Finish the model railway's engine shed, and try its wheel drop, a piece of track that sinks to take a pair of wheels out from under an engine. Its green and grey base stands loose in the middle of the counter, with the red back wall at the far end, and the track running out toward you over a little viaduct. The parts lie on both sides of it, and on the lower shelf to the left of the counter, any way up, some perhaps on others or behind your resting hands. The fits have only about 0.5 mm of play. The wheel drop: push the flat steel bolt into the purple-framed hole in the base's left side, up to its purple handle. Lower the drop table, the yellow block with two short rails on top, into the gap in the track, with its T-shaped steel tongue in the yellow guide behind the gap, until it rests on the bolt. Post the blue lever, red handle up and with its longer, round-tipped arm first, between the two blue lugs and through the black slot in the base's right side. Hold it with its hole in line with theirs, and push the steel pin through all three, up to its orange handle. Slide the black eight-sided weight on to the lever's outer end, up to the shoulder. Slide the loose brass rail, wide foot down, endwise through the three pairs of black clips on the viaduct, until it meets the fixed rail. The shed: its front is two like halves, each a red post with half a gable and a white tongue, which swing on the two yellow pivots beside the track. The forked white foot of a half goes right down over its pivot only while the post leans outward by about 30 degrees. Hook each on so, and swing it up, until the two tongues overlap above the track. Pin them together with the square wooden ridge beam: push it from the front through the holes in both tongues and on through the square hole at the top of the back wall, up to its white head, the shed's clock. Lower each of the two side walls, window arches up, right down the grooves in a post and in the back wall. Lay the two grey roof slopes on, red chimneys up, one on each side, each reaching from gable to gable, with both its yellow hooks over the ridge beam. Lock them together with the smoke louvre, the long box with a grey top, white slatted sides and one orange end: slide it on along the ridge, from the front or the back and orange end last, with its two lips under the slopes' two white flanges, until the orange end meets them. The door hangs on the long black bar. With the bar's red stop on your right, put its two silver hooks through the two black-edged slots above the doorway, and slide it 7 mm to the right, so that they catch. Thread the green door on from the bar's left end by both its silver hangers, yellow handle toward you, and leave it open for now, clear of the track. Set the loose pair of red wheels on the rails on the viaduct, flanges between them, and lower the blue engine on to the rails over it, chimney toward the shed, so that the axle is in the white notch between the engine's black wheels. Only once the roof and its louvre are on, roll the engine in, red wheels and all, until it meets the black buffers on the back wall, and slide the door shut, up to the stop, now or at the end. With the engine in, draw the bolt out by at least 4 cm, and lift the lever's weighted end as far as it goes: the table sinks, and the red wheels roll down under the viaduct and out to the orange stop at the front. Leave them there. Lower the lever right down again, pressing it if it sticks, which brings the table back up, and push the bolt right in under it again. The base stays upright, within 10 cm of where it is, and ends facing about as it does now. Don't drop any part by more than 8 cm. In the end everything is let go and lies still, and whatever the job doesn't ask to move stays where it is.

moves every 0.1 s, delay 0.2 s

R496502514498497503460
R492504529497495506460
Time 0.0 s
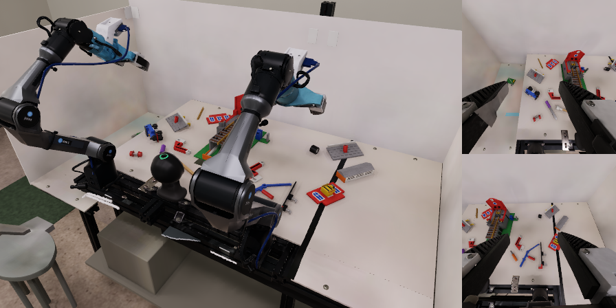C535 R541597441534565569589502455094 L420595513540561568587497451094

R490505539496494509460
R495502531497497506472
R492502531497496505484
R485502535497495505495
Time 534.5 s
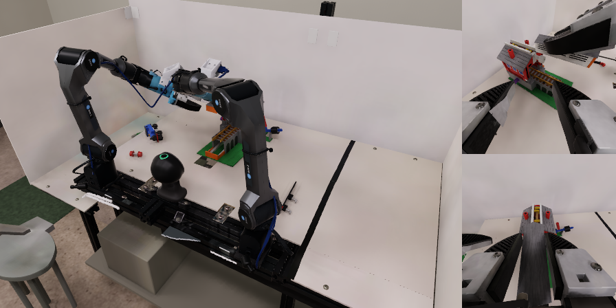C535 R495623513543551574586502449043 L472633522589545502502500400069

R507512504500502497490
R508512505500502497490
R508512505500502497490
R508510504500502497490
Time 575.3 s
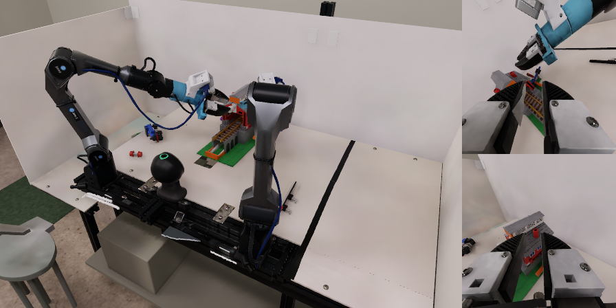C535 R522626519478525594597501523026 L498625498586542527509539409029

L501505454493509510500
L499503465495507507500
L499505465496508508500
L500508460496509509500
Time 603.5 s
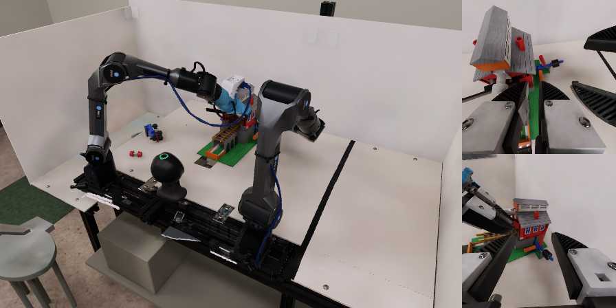C535 R532633504460524588585475546069 L511640510548568555576498436018

L495501506
L495501506
L489493499
L483485491
L477474487501499502513
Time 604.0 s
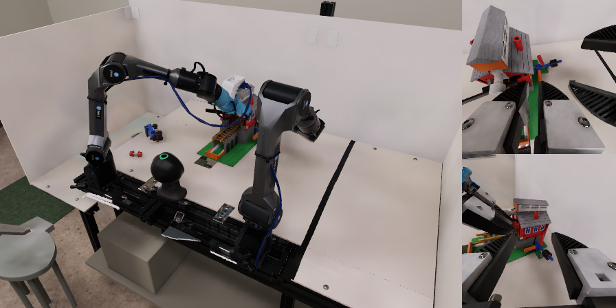C535 R532633504460524588585475546069 L512640509549568555576498435017

L475465483503501503513
L475475491508505507507
L475487500513508511500
L477498506515510514500
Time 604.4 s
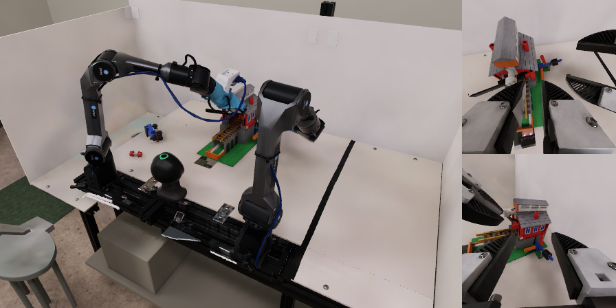C535 R532633504460524588585475546069 L506632506547568556576501435029

L478504509517510516500
L480504510517510516500
L480503510517511516500
L481502510517511515500
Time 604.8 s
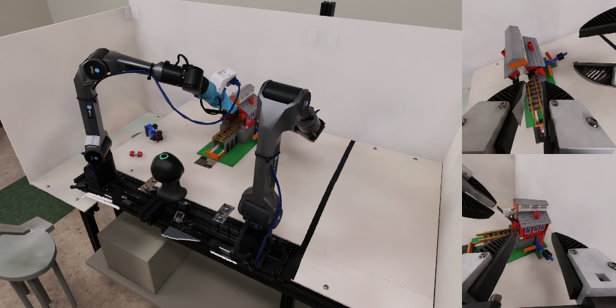C535 R532633504460524588585475546069 L499632507544566561567521429029

L482502510517510515500
L483502509516510515500
L484502509516510516500
L484501509516510516500
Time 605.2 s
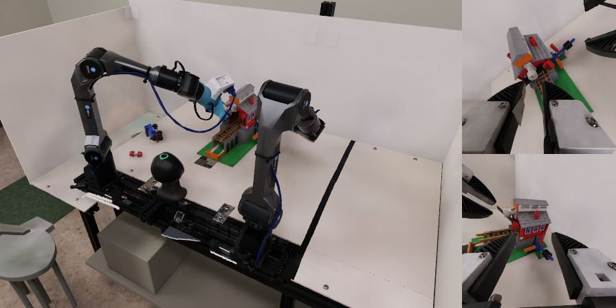C535 R532633504460524588585475546069 L495634510542563566554541426029

L483501509516510516500
L483501509516510517500
L483500508516510517500
L483500508516510517500
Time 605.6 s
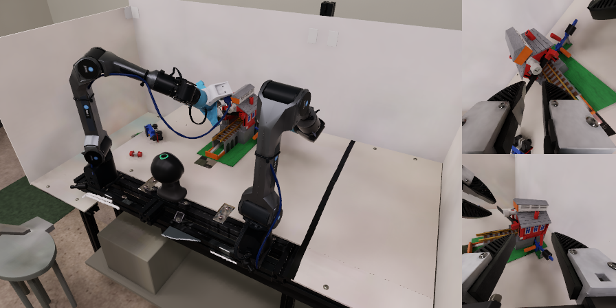C535 R532633504460524588585475546069 L490636513539559571533563430029

L483500509516509517500
L483499509516509517500
L483499509516509517500
L483499509516508517500
